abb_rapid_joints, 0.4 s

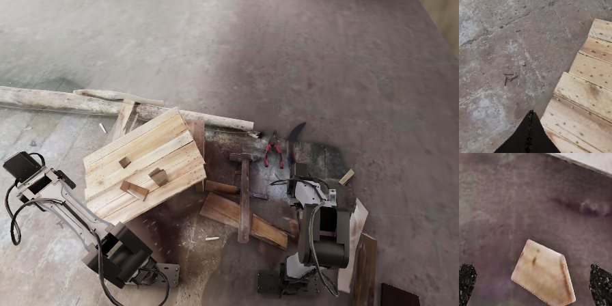R joints -3 88 45 -42 36 86, 239 -343 48, 1 -59 -81, -100 2 -3, 91. L joints 57 74 74 -58 1 2, 175 499 230, 31 44 -84, 82 -58 0, 0. Camera -144 -28 977, 55 2 -83, 6 -100 2
T_ROB_R: MoveAbsJ [-3.4,88.4,45.0,-42.3,35.9,86.4], vmax, fine, tool0;
T_ROB_R: g_MoveTo 91.2;
T_ROB_L: MoveAbsJ [57.5,73.6,74.3,-58.0,1.2,1.8], vmax, fine, tool0;
T_ROB_L: g_MoveTo 0.0;

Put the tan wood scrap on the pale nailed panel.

T_ROB_R: MoveAbsJ [-4.1,88.0,44.1,-42.7,37.2,85.1], vmax, fine, tool0;
T_ROB_R: g_MoveTo 92.4;
